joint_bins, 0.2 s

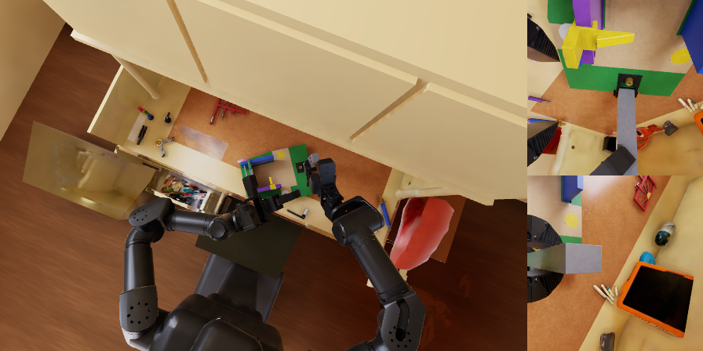R joints 70 -145 -66 -88 -114 30 -14, 630 -64 169, 58 40 -71, 57 -82 1, 22. L joints -52 38 -71 -121 139 -28 48, 497 -48 117, 58 -57 -59, 39 -44 81, 70. Camera 413 46 1126, 11 4 -99, 38 -93 0

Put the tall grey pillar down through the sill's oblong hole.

129 127 128 130 129 128 129 0 128 128 128 128 128 128 128 188
